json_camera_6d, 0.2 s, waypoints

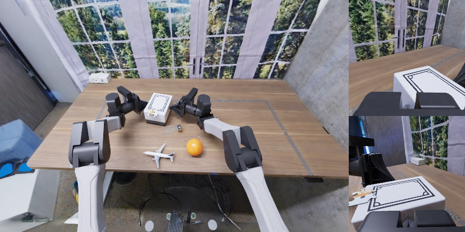R -16 -42 834, -89 -33 32, 46 -61 64, 0. L -153 -67 847, 72 -47 51, 70 44 -56, 0. Camera 637, -1 -69 -72
{"right": {"position": [-0.016, -0.042, 0.834], "rotation": [0.014, -0.720, -0.694, 0.463, -0.610, 0.643], "gripper": 0.000}, "left": {"position": [-0.153, -0.067, 0.847], "rotation": [-0.038, -0.760, -0.648, 0.697, 0.444, -0.562], "gripper": 0.000}}

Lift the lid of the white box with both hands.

{"right": {"position": [-0.024, -0.048, 0.822], "rotation": [0.048, -0.710, -0.703, 0.442, -0.616, 0.652], "gripper": 0.000}, "left": {"position": [-0.135, -0.069, 0.834], "rotation": [-0.073, -0.757, -0.649, 0.648, 0.459, -0.608], "gripper": 0.001}}
